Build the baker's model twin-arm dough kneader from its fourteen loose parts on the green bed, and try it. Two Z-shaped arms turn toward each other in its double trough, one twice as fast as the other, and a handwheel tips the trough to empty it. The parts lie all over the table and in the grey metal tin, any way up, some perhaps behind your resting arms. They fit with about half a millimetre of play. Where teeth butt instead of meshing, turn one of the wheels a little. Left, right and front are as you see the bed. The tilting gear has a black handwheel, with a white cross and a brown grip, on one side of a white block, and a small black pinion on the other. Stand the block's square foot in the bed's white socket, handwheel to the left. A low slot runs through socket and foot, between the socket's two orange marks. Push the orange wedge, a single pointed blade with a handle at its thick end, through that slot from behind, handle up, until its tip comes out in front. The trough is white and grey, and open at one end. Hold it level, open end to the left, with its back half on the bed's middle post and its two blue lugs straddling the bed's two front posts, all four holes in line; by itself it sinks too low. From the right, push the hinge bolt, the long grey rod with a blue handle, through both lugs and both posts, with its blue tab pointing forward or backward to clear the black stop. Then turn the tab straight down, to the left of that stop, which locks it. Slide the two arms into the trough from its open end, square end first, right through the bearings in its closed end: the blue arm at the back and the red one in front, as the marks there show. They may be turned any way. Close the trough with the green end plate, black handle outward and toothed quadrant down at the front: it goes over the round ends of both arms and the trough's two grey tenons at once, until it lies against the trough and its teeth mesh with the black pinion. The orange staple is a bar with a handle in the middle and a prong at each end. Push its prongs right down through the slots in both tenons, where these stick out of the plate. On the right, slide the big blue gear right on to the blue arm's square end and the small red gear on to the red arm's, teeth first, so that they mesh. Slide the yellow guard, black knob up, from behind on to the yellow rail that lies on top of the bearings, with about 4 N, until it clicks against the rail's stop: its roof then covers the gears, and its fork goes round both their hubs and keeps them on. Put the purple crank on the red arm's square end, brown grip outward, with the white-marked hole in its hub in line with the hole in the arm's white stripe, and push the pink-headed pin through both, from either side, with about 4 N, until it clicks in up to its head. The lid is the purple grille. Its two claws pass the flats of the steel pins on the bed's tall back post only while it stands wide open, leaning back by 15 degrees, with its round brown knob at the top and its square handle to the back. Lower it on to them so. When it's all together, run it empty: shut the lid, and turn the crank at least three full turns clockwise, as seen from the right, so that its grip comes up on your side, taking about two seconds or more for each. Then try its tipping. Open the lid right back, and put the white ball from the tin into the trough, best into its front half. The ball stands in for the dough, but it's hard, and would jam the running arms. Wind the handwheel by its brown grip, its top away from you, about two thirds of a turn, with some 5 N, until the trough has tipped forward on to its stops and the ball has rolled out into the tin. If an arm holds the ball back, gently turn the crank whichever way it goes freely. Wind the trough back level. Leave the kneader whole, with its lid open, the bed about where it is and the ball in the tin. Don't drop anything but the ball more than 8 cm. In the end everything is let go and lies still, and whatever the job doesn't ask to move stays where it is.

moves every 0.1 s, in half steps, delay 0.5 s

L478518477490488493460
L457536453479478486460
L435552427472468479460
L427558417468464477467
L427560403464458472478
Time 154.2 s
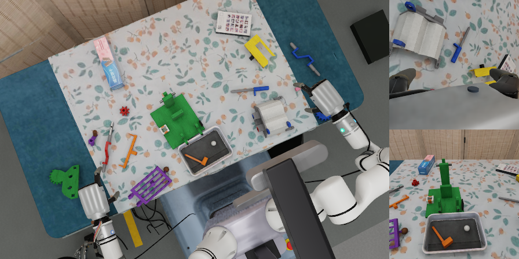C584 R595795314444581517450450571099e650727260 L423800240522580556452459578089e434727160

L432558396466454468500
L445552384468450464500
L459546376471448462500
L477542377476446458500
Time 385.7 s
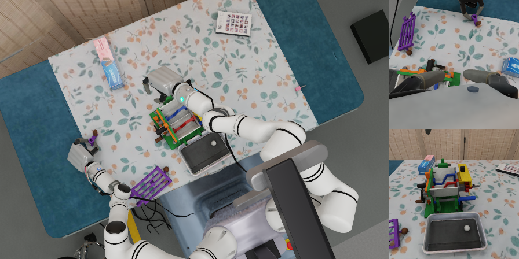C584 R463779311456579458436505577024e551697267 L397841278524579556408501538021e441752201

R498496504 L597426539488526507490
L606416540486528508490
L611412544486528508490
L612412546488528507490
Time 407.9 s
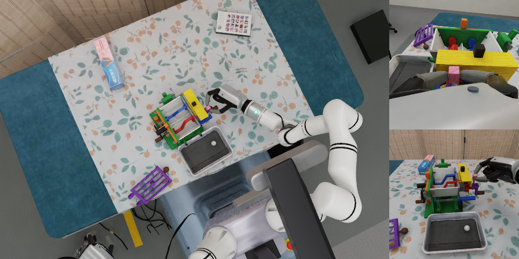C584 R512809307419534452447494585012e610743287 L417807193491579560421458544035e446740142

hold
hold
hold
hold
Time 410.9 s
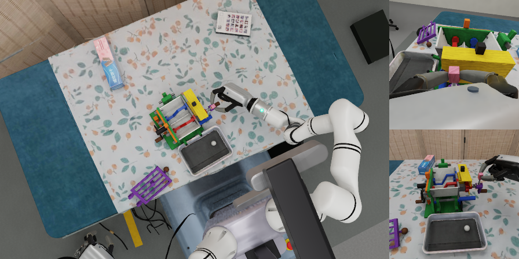C584 R517807308420535452446492584012e613741287 L417807193491579560421458544035e446740142

R504502505
R504502505
R504504505
R504506505
R502504503
R502504503
R500500500
hold
R499498498
R497498500
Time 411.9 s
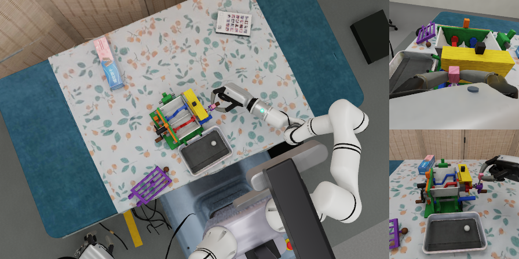C584 R517808308419534452446491584012e613742287 L417807193491579560421458544035e446740142

R498500501
hold
hold
R495500496501498502492
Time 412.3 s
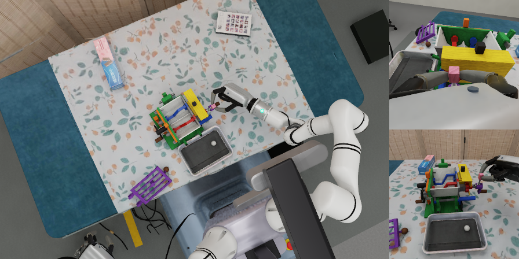C584 R518808308419535453447492584012e613742287 L417807193491579560421458544035e446740142

R490500493
R487500490502500503492
R486498488
R485498486
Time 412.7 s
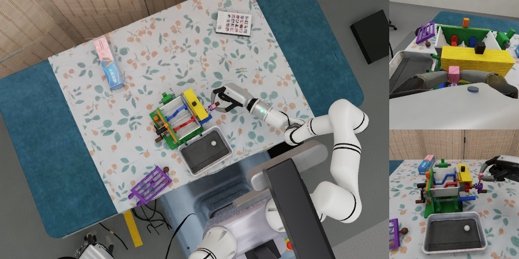C584 R517808308419535453447491584012e613742287 L417807193491579560421458544035e446740142

R485498486502498503492
R484498485
R484498485
R487498490
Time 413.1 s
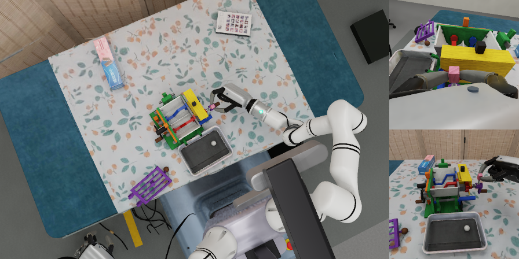C584 R516808308419535454447490584012e612743286 L417807193491579560421458544035e446740142

R491498492
R494498492
R494498492
R494498492
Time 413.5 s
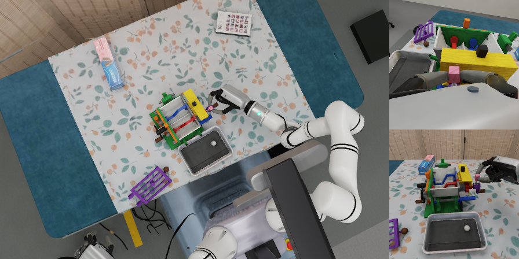C584 R514808306419535454447488584012e612745286 L417807193491579560421458544035e446740142

R495498494
R496498495
hold
hold
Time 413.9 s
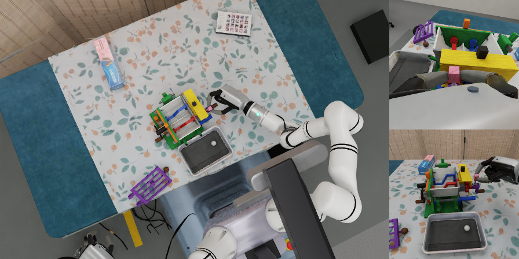C584 R514808306419535454447488584012e611745286 L417807193491579560421458544035e446740142

R499502498
R500504500
R500506500
R500508500
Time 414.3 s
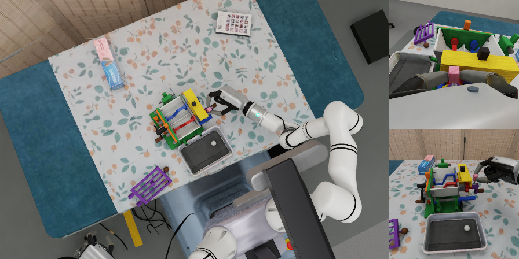C584 R513808305419535453447488584012e611745286 L417807193491579560421458544035e446740142

R500510500
R500512500
R502512499500500500492
R502510499
R502508499
R502506499
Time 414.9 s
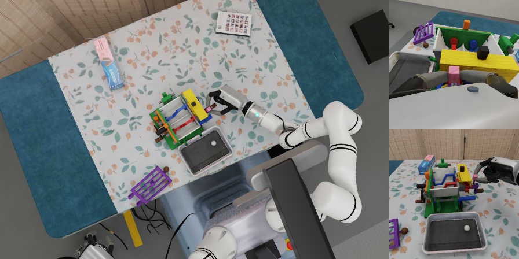C584 R513809306418534453447488584012e611746286 L417807193491579560421458544035e446740142

R502504499
R502502499
R503502498
hold
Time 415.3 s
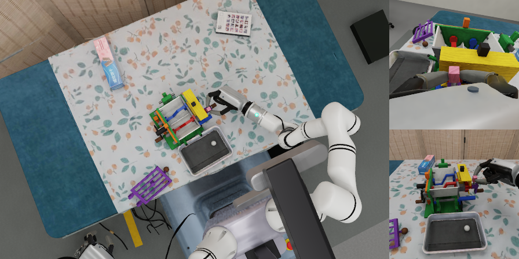C584 R513810306418534453447487584012e610747286 L417807193491579560421458544035e446740142

hold
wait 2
R503502500
R504500502
R505500504
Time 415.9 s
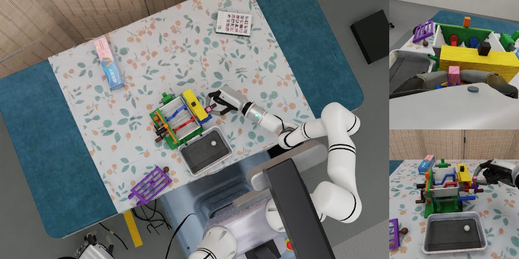C584 R513811306418534453447488584012e610748285 L417807193491579560421458544035e446740142

R506500505
R508502507
R500500500
R500500500
R500498503
R498498504
R498500504
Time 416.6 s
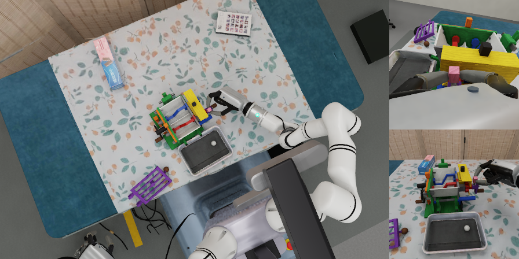C584 R514811306419534453446488583012e611747285 L417807193491579560421458544035e446740142

R494498505
R492498506
R495498506
R496498505
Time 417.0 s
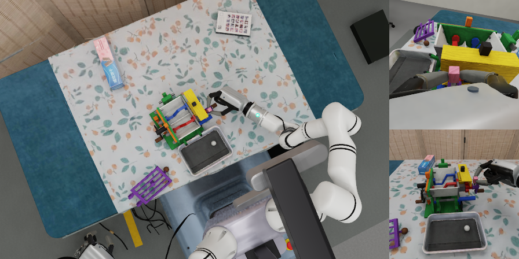C584 R514811306419534453447488584012e611747285 L417807193491579560421458544035e446740142

R496496505
R498496504
R498496504
R498496504
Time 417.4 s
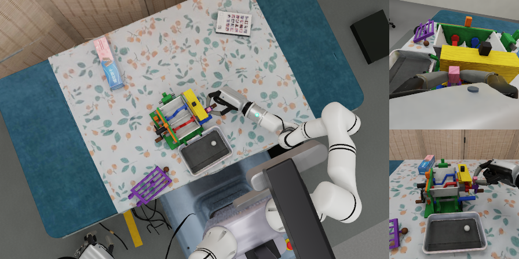C584 R513811306419535453446488584012e610747286 L417807193491579560421458544035e446740142

R498498504
hold
hold
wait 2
R500498500500500503514
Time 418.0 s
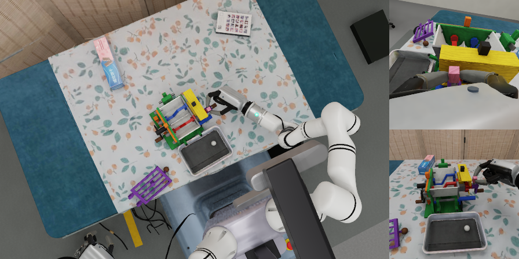C584 R513811306419534453447488584012e610747286 L417807193491579560421458544035e446740142

R500498500500500503514
R500500500500500500510
hold
hold
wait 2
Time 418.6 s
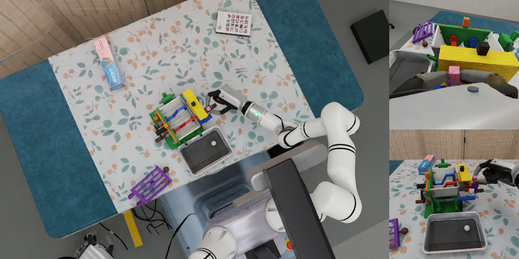C584 R513810306418533453447487584015e610748286 L417807193491579560421458544035e446740142

hold
hold
hold
R494480495
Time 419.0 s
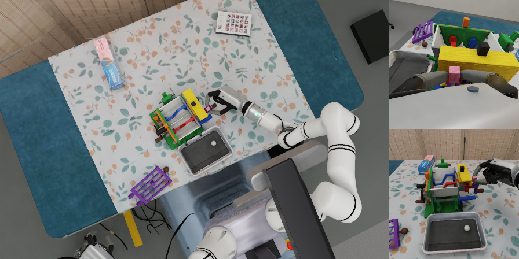C584 R513810306418534453447488584015e610747286 L417807193491579560421458544035e446740142

R487460490
R490466493
R497486500
R501500502500500500482
R500500500500500500482
R500500500500500500495
hold
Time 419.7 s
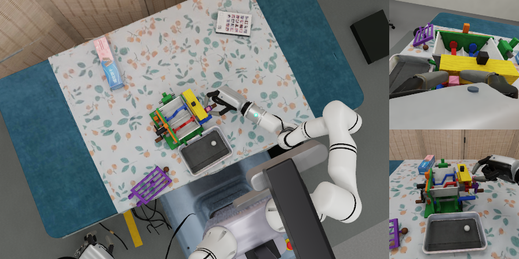C584 R511805305418534453447488584015e610745287 L417807193491579560421458544035e446740142

hold
hold
hold
hold
